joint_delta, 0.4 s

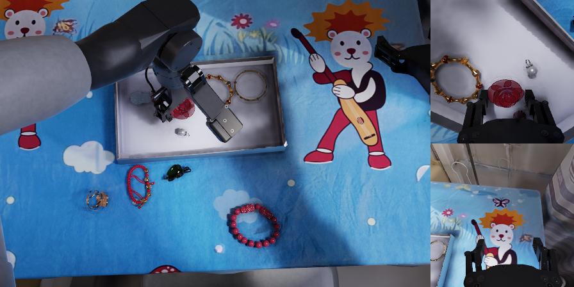R joints -5 20 -1 -124 26 60 -10, 476 -239 213, 82 8 -56, 12 -99 3, 72. L joints -84 16 127 -66 -12 0 -53, 455 114 18, 0 0 -100, -66 75 0, 53. Camera 115 59 906, 29 -1 -96, -3 -100 0

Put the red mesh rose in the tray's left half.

L480518485471498509480501
